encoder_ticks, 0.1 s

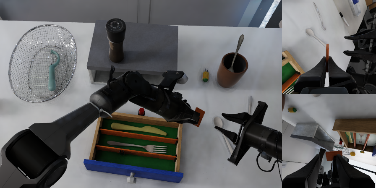R joints -14 80 -35 76 52 43, 312 -219 165, 56 62 -55, -83 48 -29, 32. L joints -41 123 -98 -59 51 24, 329 -143 153, -6 -79 -61, -52 -50 69, 4. Camera 5 7 861, 49 -1 -87, 2 -100 3
1884,2958,1651,2914,2641,2533,32,1586,3445,937,1374,2633,2325,4

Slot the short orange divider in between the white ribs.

1883,2957,1653,2874,2584,2677,24,1579,3364,1023,1524,2598,2169,0
